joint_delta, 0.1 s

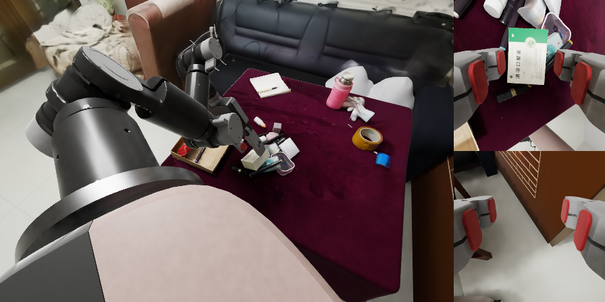R joints -108 91 -112 111 -28 -49 -154, 538 -418 41, 75 -1 -66, -1 -100 1, 106. L joints -127 -90 42 -92 -8 118 16, 419 473 80, 37 -40 -84, 23 -83 50, 82. Torso joints 118. Base. Head 58 52. Camera 42 66 776, 33 52 -79, 85 -53 0

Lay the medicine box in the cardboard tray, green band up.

L504497502508500487500500 B500500500 E500500
